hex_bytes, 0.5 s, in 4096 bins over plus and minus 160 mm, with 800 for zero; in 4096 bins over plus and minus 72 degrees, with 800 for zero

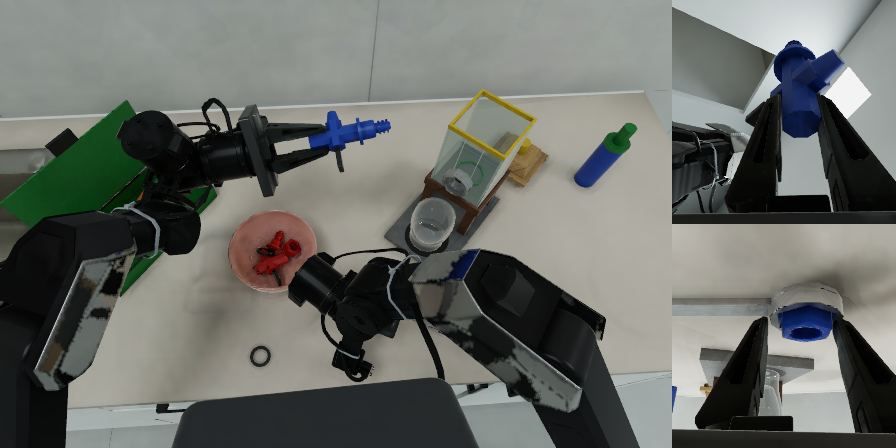R 61 697 231, 18 88 43, -92 0 38, 36. L -24 417 337, 98 -17 11, -20 -84 51, 20. Camera 722, 0 88 47, 100 0 0

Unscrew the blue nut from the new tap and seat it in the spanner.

7968067147F3806807AC0800800800800800800FFF
